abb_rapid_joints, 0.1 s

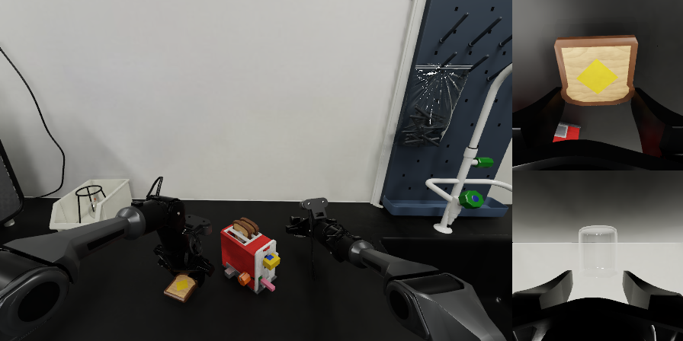R joints 10 150 -115 -31 -12 30, 687 -170 63, 92 25 -29, -26 97 2, 64. L joints -18 128 -104 -2 62 7, 460 153 46, 23 -12 -96, 42 91 -1, 67. Camera -1 -16 531, 92 0 -39, 0 -100 0
T_ROB_R: MoveAbsJ [10.2,149.6,-114.7,-30.7,-11.5,30.0], vmax, fine, tool0;
T_ROB_R: g_MoveTo 63.6;
T_ROB_L: MoveAbsJ [-17.6,127.8,-104.3,-2.2,62.3,7.1], vmax, fine, tool0;
T_ROB_L: g_MoveTo 67.3;

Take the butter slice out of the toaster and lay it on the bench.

T_ROB_R: MoveAbsJ [10.3,147.6,-114.6,-31.3,-11.6,29.7], vmax, fine, tool0;
T_ROB_R: g_MoveTo 63.7;
T_ROB_L: MoveAbsJ [-17.2,128.1,-103.7,-0.6,64.9,7.0], vmax, fine, tool0;
T_ROB_L: g_MoveTo 26.7;
